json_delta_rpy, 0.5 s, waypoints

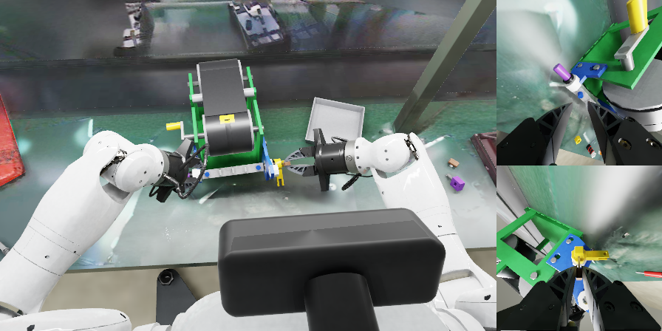R 446 -79 122, 27 78 -57, -85 -9 -52, 9. L 418 150 143, 36 -39 -85, 70 -49 52, 35. Camera 11 48 872, 50 -3 -87, -5 -100 0

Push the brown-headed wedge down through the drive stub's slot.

{"right": {"position": {"x": 3.1, "y": 3.3, "z": -6.9}, "rotation": {"roll": -1.7, "pitch": 0.0, "yaw": -0.9}, "grip": 0.00}, "left": {"position": {"x": 0.2, "y": 0.2, "z": 0.0}, "rotation": {"roll": 0.0, "pitch": 0.0, "yaw": 0.1}, "grip": 0.40}}
